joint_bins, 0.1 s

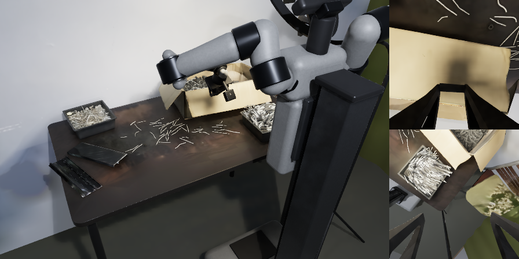R joints -114 86 -73 -130 71 82 -32, 281 -243 448, 31 1 -95, 64 -74 20, 89. L joints -54 48 -68 -118 -61 -18 -64, 434 49 160, 41 -5 -91, -3 100 -7, 31. Camera -582 678 814, 72 -38 -58, -46 -89 0

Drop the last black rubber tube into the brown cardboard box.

128 128 128 128 128 128 128 253 124 113 140 153 144 115 122 77
